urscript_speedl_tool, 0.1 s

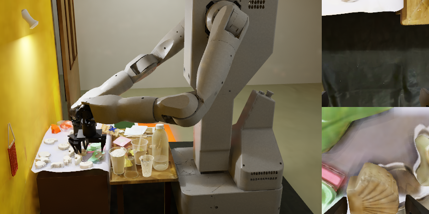R -422 878 1745, 0 100 0, -67 0 -74, 56. L -307 738 1464, -1 98 17, 100 0 6, 89. Base. Camera 940, 0 34 94, 100 0 0

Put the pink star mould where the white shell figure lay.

speedl(in_tool([0.045, 0.006, -0.054, 0.09, -0.02, -0.08]), a=5) # right
rq_move(94) # right
speedl(in_tool([0.000, 0.000, 0.000, 0.00, 0.00, 0.00]), a=5) # left
rq_move(1) # left
set_base([0.000, 0.000, 0.00])
